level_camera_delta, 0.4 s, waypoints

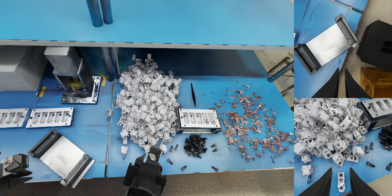R 44 471 52, 20 69 69, 95 2 -30, 30. L -273 420 1, 31 94 14, 41 0 -91, 9. Camera 553, 7 86 51, 100 -8 0

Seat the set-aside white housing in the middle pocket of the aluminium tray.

R488518494498501500501 L499500500501500499501
